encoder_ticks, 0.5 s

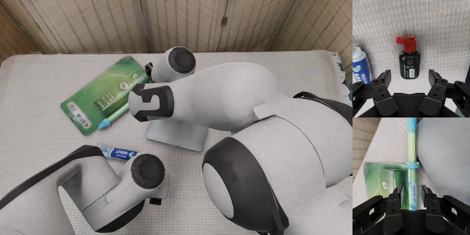R joints 15 36 13 -113 14 174 12, 636 74 81, 34 32 -88, -65 -60 -47, 31. L joints 2 -14 -37 -170 17 148 2, 263 143 79, 3 34 -94, -99 10 0, 64. Camera 152 -39 863, 41 4 -91, 2 -100 -3
2218,2457,2195,765,2206,4030,2190,31,2074,1887,1629,115,2247,3734,2074,64

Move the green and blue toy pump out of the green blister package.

2229,2516,2194,807,2193,4046,2190,31,2181,1981,1594,123,2434,3791,1952,64
